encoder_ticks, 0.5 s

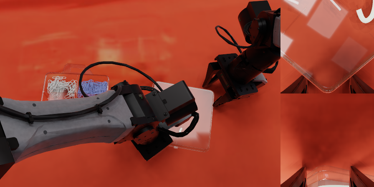R joints 6 112 66 -51 -26 73, 294 -206 14, -16 42 -90, -93 -37 -1, 51. L joints -64 116 76 -38 -2 -8, 188 -53 14, 12 -16 -98, -82 -58 -1, 50. Camera 3 -8 712, 38 -3 -92, -1 -100 3
2119,3320,2795,1469,1756,2876,51,1323,3373,2911,1612,2024,1952,50

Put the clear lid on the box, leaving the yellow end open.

2144,3282,2837,1334,1725,2894,50,1330,3338,2959,1557,2029,1964,50
